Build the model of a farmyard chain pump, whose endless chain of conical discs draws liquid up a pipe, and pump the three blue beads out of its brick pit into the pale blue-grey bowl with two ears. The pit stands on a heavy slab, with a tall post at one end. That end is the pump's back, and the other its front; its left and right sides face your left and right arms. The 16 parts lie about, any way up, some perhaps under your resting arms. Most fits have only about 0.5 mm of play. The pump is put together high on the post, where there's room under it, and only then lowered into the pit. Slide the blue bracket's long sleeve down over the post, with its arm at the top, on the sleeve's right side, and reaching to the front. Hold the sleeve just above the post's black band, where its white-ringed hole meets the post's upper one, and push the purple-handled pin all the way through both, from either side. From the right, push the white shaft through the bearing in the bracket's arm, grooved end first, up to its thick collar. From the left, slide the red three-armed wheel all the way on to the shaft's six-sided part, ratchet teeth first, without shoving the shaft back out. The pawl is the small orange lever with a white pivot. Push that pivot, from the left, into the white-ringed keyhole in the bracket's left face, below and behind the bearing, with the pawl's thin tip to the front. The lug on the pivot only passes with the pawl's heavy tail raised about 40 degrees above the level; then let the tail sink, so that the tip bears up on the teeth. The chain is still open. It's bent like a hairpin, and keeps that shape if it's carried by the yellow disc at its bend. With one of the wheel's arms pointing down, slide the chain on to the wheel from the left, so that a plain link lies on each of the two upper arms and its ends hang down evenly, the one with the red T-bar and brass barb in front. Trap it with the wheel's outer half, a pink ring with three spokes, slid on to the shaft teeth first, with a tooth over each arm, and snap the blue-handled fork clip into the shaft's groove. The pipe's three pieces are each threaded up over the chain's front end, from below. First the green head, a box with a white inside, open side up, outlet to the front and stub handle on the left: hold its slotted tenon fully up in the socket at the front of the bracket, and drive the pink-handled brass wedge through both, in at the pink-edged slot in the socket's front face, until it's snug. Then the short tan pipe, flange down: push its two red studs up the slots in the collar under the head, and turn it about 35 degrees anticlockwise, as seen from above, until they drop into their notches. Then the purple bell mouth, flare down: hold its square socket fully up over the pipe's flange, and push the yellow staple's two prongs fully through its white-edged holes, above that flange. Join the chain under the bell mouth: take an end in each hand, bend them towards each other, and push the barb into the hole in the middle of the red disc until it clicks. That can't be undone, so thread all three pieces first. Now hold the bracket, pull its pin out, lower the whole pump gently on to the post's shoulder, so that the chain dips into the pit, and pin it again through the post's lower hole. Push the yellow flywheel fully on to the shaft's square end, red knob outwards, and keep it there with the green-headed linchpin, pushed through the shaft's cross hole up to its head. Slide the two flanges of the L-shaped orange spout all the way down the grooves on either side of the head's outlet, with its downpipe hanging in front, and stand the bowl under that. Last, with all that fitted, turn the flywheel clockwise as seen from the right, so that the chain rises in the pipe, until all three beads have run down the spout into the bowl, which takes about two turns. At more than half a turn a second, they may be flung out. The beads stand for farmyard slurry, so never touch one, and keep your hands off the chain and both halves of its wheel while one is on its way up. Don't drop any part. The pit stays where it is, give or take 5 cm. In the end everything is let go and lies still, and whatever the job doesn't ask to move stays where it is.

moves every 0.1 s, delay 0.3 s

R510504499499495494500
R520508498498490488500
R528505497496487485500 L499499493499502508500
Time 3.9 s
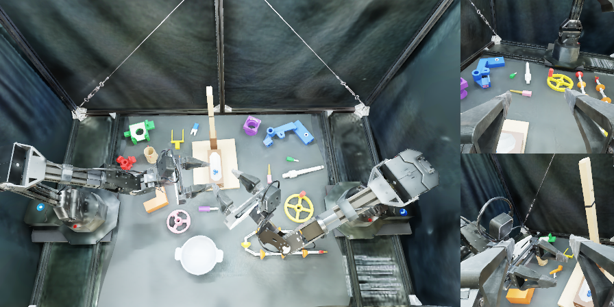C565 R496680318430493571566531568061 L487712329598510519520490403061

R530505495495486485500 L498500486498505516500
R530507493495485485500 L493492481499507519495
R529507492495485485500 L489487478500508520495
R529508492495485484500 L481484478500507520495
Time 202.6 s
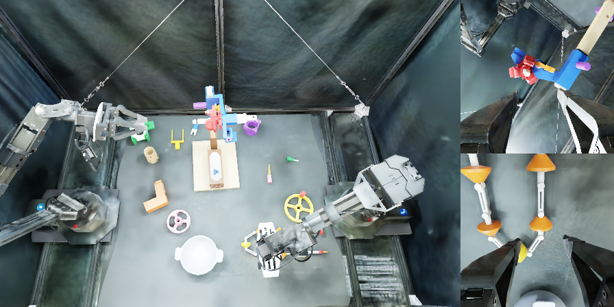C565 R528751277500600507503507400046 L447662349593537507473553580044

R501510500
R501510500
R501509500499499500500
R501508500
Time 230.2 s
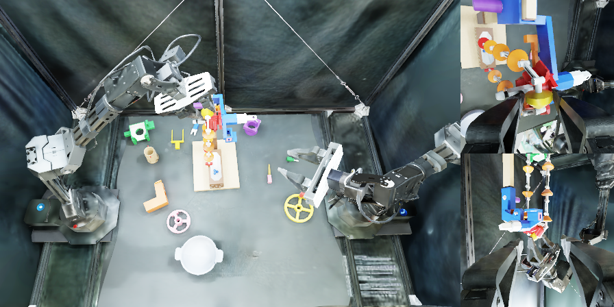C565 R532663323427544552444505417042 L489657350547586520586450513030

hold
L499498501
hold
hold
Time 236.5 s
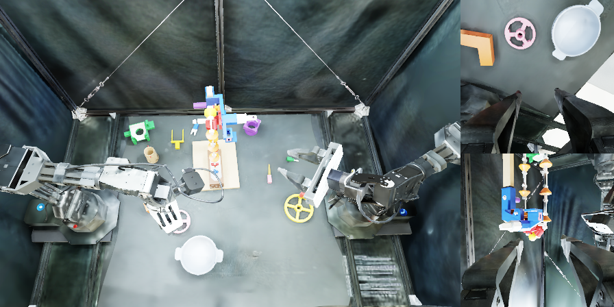C565 R532663323427544552444505417042 L457699293499600495551496414037

L501537507499512508500
L502537510500511507500
L502539513500512507500
L502538514500511507500
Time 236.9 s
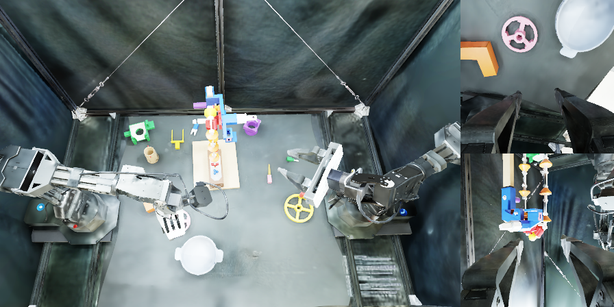C565 R532663323427544552444505417042 L457709293491599495537499407037

L503538517499511507500
L503538518499510507500
L503535517500509506500
L502529515500507505500
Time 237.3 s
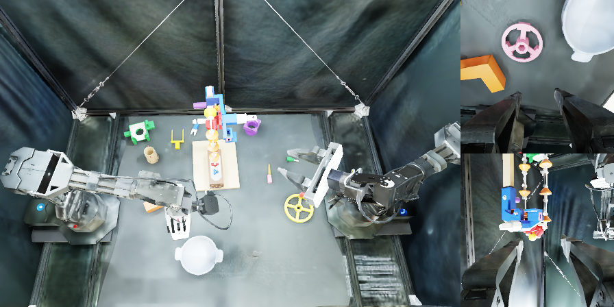C565 R532663323427544552444505417042 L458723296482598496519500402037

L498524511500504504500
L496520508500501503500
L495517506
L496515507501500502500
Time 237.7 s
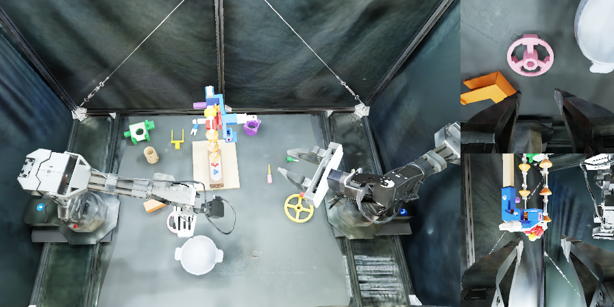C565 R532663323427544552444505417042 L459733301476597498507499400037

L496513506
L496511506
L495511505500500502500
L496511506
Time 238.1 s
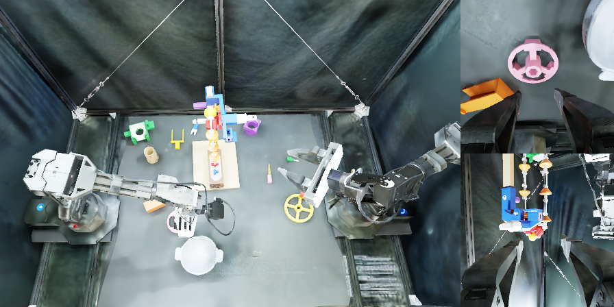C565 R532663323427544552444505417042 L459738302475597498505499400037

L496510505
L496507505
L496504505
L497502505
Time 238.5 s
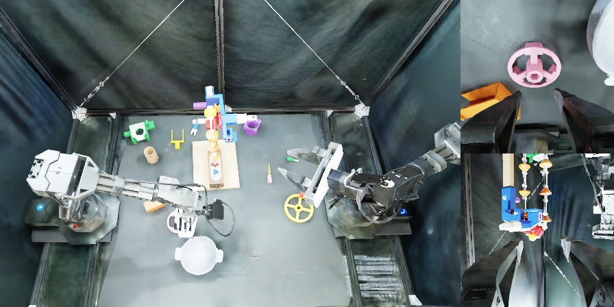C565 R532663323427544552444505417042 L459742302474597499503500400037

L497502505
L498501504
L498501502
hold
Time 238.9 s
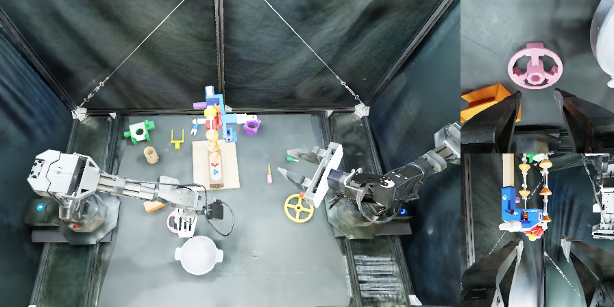C565 R532663323427544552444505417042 L458743303474596499504500400037

hold
hold
hold
L498509500
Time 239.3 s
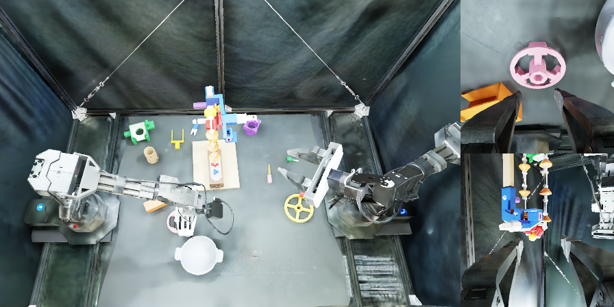C565 R532663323427544552444505417042 L458743304473596499504500400037

L497516500
L496519499500501500500
L497513499
L498511499
L498510499
L498510499
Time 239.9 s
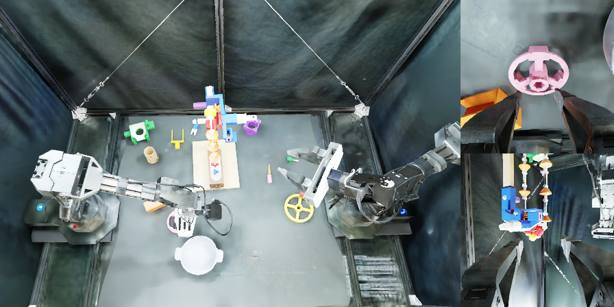C565 R532663323426543552444505417042 L457747304473596499504500400037

L498508498
L498508499
L498507499
L498508499
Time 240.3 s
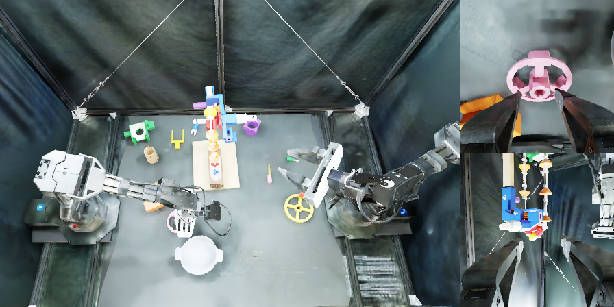C565 R532663323427543552444505417042 L456751304473596499504500400037

L499505499
L500503499
hold
hold
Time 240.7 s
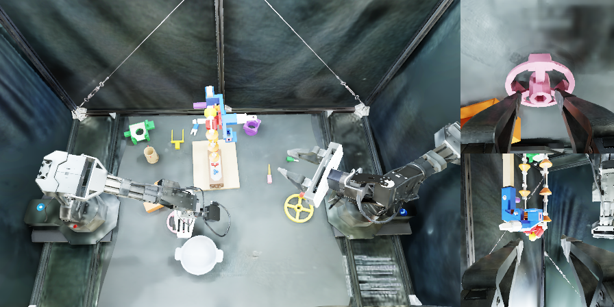C565 R532663323427543552444505417042 L455754304473596499504500400037

hold
L500500498
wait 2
L500500499500500500475
L499500499499500500475
L500499499499500500485
L500500499500500500487
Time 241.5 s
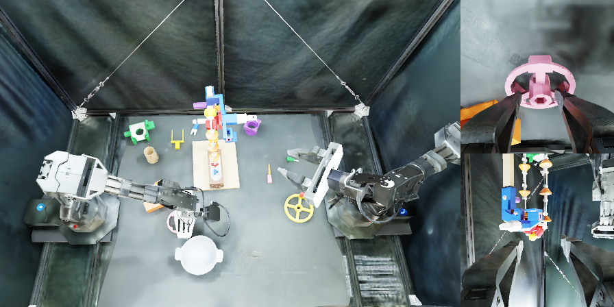C565 R532663323427543552444505417042 L455754304473596499504500400032

L499500500500500500487
L500500500500500500487
L500496500
L500492500
L500481500
L501471500
L504462499
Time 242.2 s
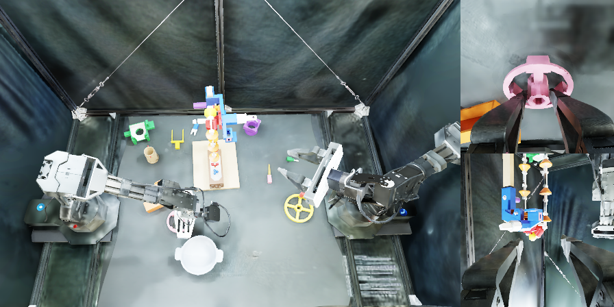C565 R532663323427543552444505417042 L455754304472596499504500400025

L506458499
L506470500
L506483500
L505491500
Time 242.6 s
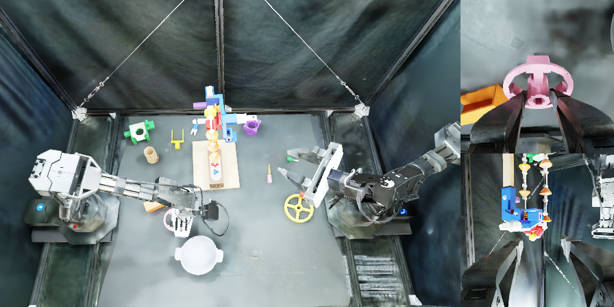C565 R532663323427543552444505417042 L454746304470596499504500400025

L506492500500500497490
L506492499
L505494500
L503496500
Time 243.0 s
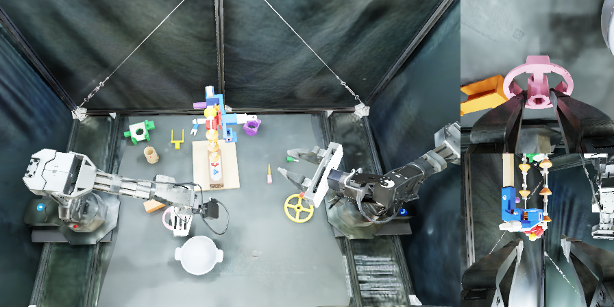C565 R532663323427543552444505417042 L454742304471596499503499400025

hold
hold
hold
hold
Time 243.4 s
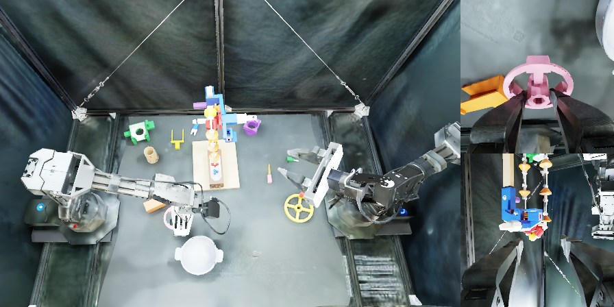C565 R532663323427543552444505417042 L455741304472596498503499400025

hold
L501489506496496494490
L502478512492491488490
R497501505507502496500 L501472518490488485490
R494502509514504492500 L500472521489487485490
R491501511518505489500 L500473519489488485490
R491499512519505489500 L500473518489488484490
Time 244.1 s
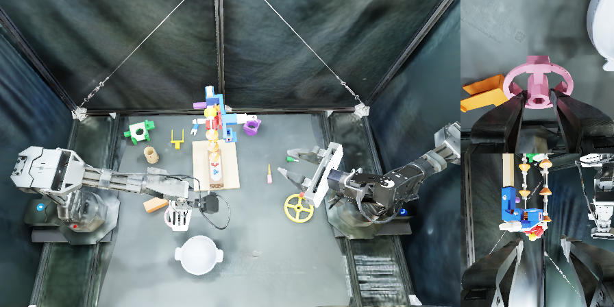C565 R532663323427543552444505417042 L456736304480598494506495400025

R491498513519505489500 L500474518489488484490
R491497513519505489500 L501474518488488485490
R491497513519505489500 L501474518488487485490
R491497513519506490500 L502474518488487485490
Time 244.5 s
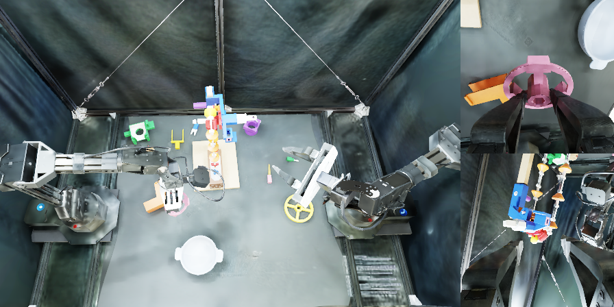C565 R529665326435540565442530424042 L457724312505598480519479404025

R491496513520505490500 L502474517488488484490
R491496512520505489500 L503474518488488484490
R491497512520505489500 L503474518488488485490
R492497513519506489500 L504474518488488485490
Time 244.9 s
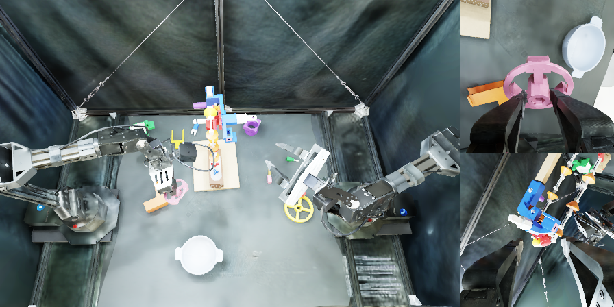C565 R526666330444531577444554437042 L457712318529591470526462411025

R492496513519506490500 L504474518488488484490
R492496513520505489500 L504474518487488484490
R492496513520505489500 L504472519487488484490
R492497512520505489500 L504473519487488484490
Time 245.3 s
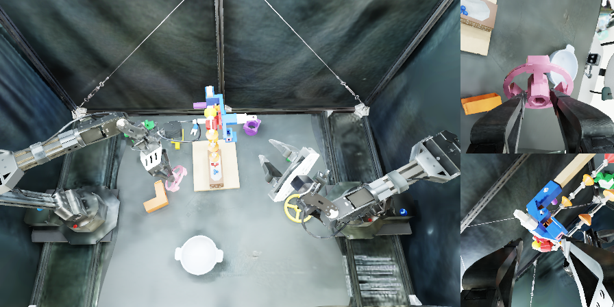C565 R522667334452519586450574456042 L458701324551579465528447420025

R492500512521505488500 L504473519487488484490
R493500512521505488500 L504473519487488484490
R493500513521506487500 L505472520487488484490
R493500512521506487500 L505472520487488483490
